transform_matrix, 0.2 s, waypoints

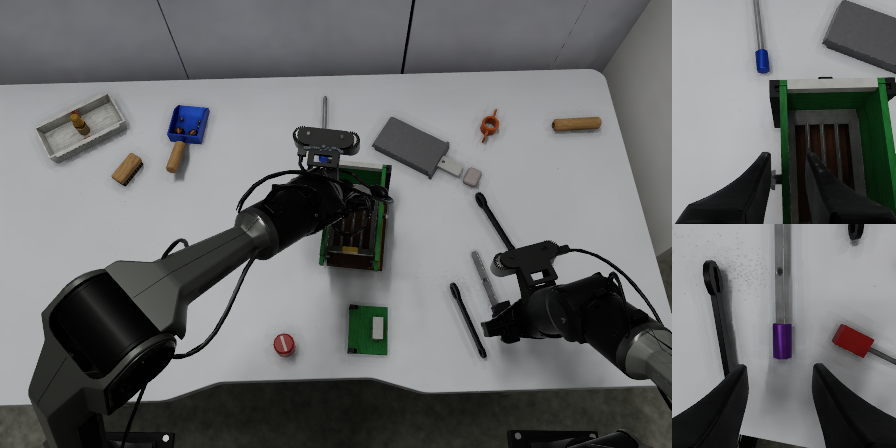R 202 -255 68, 22 8 -97, 26 -97 -2, 43. L 381 15 112, 47 -10 -88, -16 -99 3, 24. Camera 9 2 853, 40 0 -92, -1 -100 -1
right matrix: 0.940 0.258 0.224 0.202 0.247 -0.966 0.077 -0.255 0.236 -0.017 -0.972 0.068; gripper: 0.043
left matrix: 0.867 -0.157 0.472 0.381 -0.123 -0.987 -0.101 0.015 0.482 0.030 -0.876 0.112; gripper: 0.024

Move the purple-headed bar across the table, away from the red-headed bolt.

right matrix: 0.940 0.256 0.225 0.204 0.245 -0.966 0.077 -0.256 0.237 -0.018 -0.971 0.058
left matrix: 0.863 -0.153 0.481 0.383 -0.121 -0.988 -0.096 0.016 0.490 0.025 -0.871 0.113
